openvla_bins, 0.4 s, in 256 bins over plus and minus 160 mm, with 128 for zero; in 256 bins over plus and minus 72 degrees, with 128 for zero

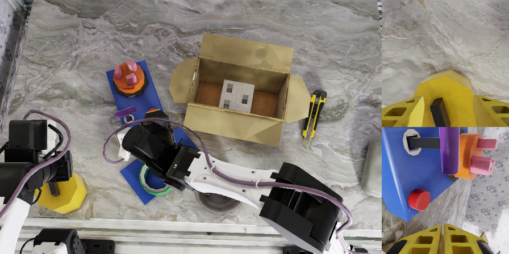R -89 -26 887, -20 -59 78, -15 -77 -62, 0. L -318 84 820, -15 -1 99, 98 -9 15, 42. Camera 935, -2 -35 -94

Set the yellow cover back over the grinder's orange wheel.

128 128 128 128 128 128 0 124 142 126 129 130 119 115
